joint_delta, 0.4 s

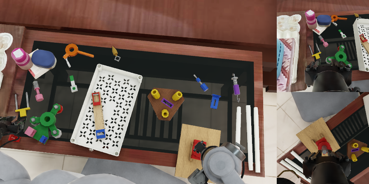R joints -46 40 -28 115 -68 13 -67, 319 -155 108, 24 7 -97, 28 95 14, 20. L joints 81 7 38 -116 -98 -30 -19, 139 471 118, 44 10 -89, 25 -97 2, 38. Camera 120 -5 1193, 26 12 -96, 43 -90 0

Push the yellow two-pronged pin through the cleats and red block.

R515531479458485520475480 L466362470594379485429499
